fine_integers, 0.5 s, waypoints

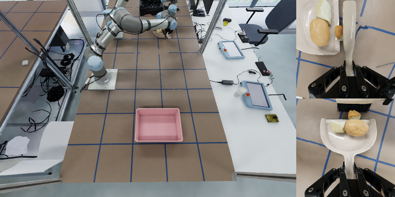R 649 204 66, -4 15 -99, 96 27 0, 30. L 717 476 66, -2 0 -100, -28 96 0, 25. Camera 439 -1131 998, -1 48 -88, 100 0 -1
64950,20366,6562,-18185,-24009,-1431,3032,71747,47622,6606,4368,-30924,-23,2492

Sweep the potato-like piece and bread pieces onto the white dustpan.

64950,20366,6562,-18087,-24142,-1437,0,72735,43619,7206,4366,-31014,36,1
